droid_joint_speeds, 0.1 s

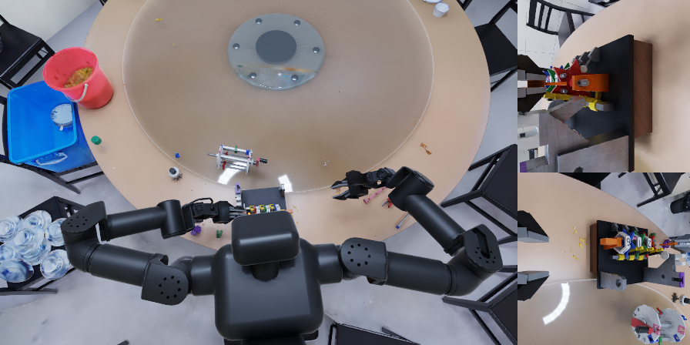R joints -85 -106 106 -124 -32 0 60, 259 -312 221, 0 64 -76, 100 0 0, 33. L joints -109 73 -147 -143 -132 -11 11, 218 73 182, 1 -79 -61, 100 1 0, 8. Camera 10 4 1258, 33 -1 -94, -9 -100 -2

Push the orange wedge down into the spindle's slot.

[0.00, 0.00, 0.00, 0.00, 0.00, 0.00, 0.00, 0.68, 0.08, -0.10, 0.02, 0.07, 0.01, 0.06, -0.03, 1.00]
